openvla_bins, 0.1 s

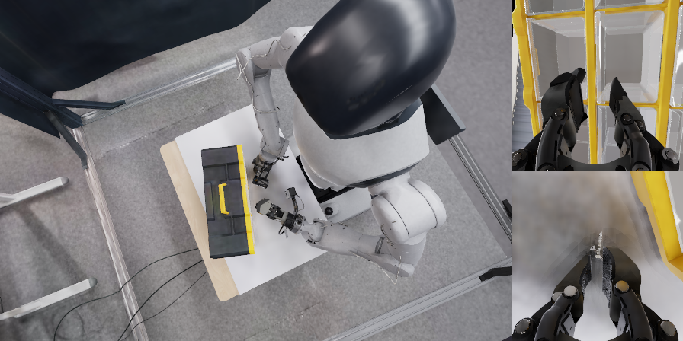R 14 -2 1258, -23 42 88, -93 -36 -7, 11. L 12 140 1047, -89 -45 -4, -16 23 96, 23. Camera 1244, -1 -21 -98

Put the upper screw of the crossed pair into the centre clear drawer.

128 128 128 128 128 128 0 128 128 128 128 128 128 50
